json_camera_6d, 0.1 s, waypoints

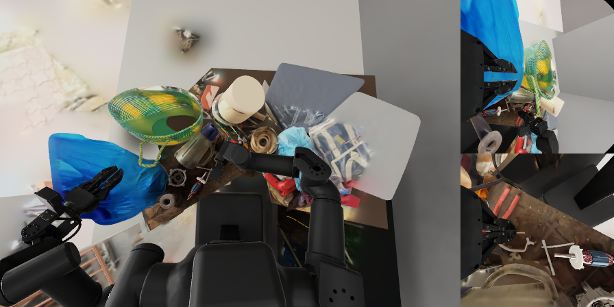R -29 30 942, 0 15 99, -88 -48 7, 2. L -421 65 611, 36 -64 68, 90 42 -8, 21. Camera 967, 0 -15 -99
{"right": {"position": [-0.029, 0.030, 0.942], "rotation": [-0.484, 0.865, -0.131, -0.875, -0.479, 0.068], "gripper": 0.002}, "left": {"position": [-0.421, 0.065, 0.611], "rotation": [0.235, -0.641, -0.730, 0.904, 0.421, -0.079], "gripper": 0.021}}

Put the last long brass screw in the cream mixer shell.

{"right": {"position": [0.006, 0.001, 0.917], "rotation": [-0.597, 0.794, -0.117, -0.802, -0.590, 0.093], "gripper": 0.000}, "left": {"position": [-0.421, 0.065, 0.611], "rotation": [0.235, -0.641, -0.730, 0.904, 0.421, -0.079], "gripper": 0.021}}
